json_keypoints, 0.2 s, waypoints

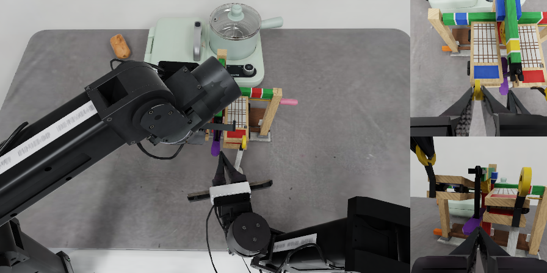R 252 -32 159, 98 19 0, 19 -98 1, 0. L 268 38 258, 49 -4 -87, -8 -100 1, 6. Camera -2 -1 702, 49 1 -87, 1 -100 0
{"right": {"points": [133.8, -55.2, 158.6, 249.7, -22.3, 158.8, 253.5, -41.9, 159.1]}, "left": {"points": [209.0, 43.4, 362.4, 267.3, 25.2, 258.3, 269.3, 50.8, 258.1]}}

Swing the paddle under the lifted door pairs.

{"right": {"points": [133.1, -41.5, 158.3, 248.9, -8.4, 158.9, 252.8, -28.1, 158.9]}, "left": {"points": [208.6, 42.4, 363.5, 266.7, 25.3, 259.4, 268.4, 45.2, 259.0]}}
